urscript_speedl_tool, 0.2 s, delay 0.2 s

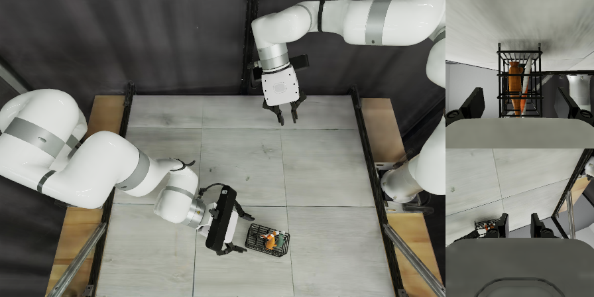R 201 752 460, 31 74 -60, 92 -38 0, 30. L 82 911 142, 87 42 -25, 28 0 96, 89. Camera 981, 0 90 43, 100 0 0

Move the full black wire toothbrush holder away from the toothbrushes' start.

speedl(in_tool([0.000, 0.000, 0.000, 0.00, 0.00, 0.00]), a=5) # right
rq_move(168) # right
speedl(in_tool([0.000, 0.003, 0.026, 0.00, 0.00, 0.00]), a=5) # left
rq_move(12) # left
